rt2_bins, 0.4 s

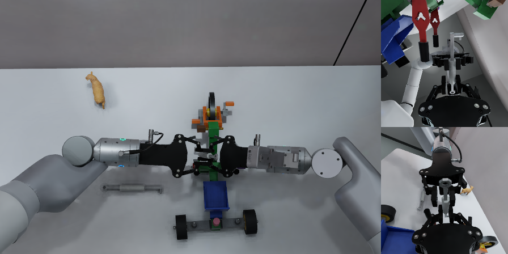R 484 53 152, 14 97 -19, 91 -5 42, 11. L 464 55 188, 0 -99 -14, 90 -6 42, 20. Camera 110 81 1052, 44 0 -90, 1 -100 0

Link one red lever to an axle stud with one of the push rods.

0 128 128 128 128 128 128 253 127 127 128 128 128 128 188
